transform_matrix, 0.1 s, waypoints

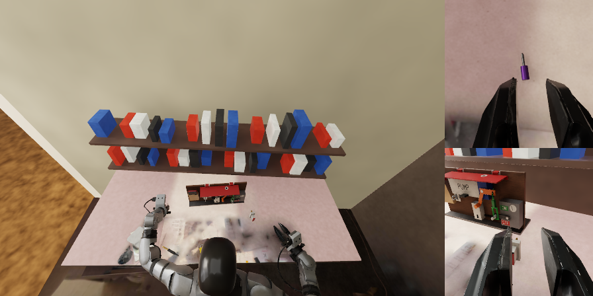R 236 -267 183, 85 53 -4, 53 -85 -1, 23. L 358 338 55, 64 8 -77, 13 -99 1, 24. Camera -69 12 1021, 70 1 -72, 4 -100 3
right matrix: 0.037 0.531 0.847 0.236 0.013 -0.847 0.531 -0.267 0.999 -0.009 -0.038 0.183; gripper: 0.023
left matrix: 0.758 0.130 0.639 0.358 0.107 -0.991 0.075 0.338 0.643 0.011 -0.766 0.055; gripper: 0.024

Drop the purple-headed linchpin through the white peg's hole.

right matrix: 0.043 0.528 0.848 0.236 0.013 -0.849 0.528 -0.266 0.999 -0.012 -0.043 0.183; gripper: 0.024
left matrix: 0.751 0.204 0.628 0.363 0.166 -0.979 0.119 0.340 0.639 0.015 -0.769 0.036; gripper: 0.023
